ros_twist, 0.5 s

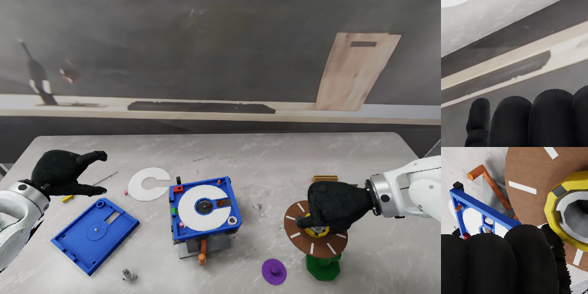R 379 -241 189, -1 0 -100, -27 -96 0, 55, tips -14 -114 191, 2 -182 200, 2 -129 114, 45 -151 89, 21 -128 75. L 474 315 225, 38 -36 -85, 92 17 34, 69, tips -52 114 210, -45 193 197, -16 130 115, -2 131 104, 11 127 97. Camera 86 -10 711, 72 0 -70, 1 -100 1

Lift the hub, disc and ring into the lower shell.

right_twist: {linear: {x: 0.078, y: 0.213, z: 0.032}, angular: {x: -0.01, y: 0.00, z: -0.81}}
right_gripper: {position: 0.039}
right_thumb: {thumb_x: 0.000, thumb_y: 0.000, thumb_z: 0.000}
right_index: {index_x: 0.000, index_y: 0.000, index_z: 0.000}
right_middle: {middle_x: 0.000, middle_y: 0.000, middle_z: 0.000}
right_ring: {ring_x: 0.000, ring_y: 0.000, ring_z: 0.000}
right_little: {little_x: 0.000, little_y: 0.000, little_z: 0.000}
left_twist: {linear: {x: 0.000, y: 0.000, z: 0.000}, angular: {x: 0.00, y: 0.00, z: 0.00}}
left_gripper: {position: 0.070}
left_thumb: {thumb_x: 0.000, thumb_y: 0.000, thumb_z: 0.000}
left_index: {index_x: 0.000, index_y: 0.000, index_z: 0.000}
left_middle: {middle_x: 0.000, middle_y: 0.000, middle_z: 0.000}
left_ring: {ring_x: 0.000, ring_y: 0.000, ring_z: 0.000}
left_little: {little_x: 0.000, little_y: 0.000, little_z: 0.000}
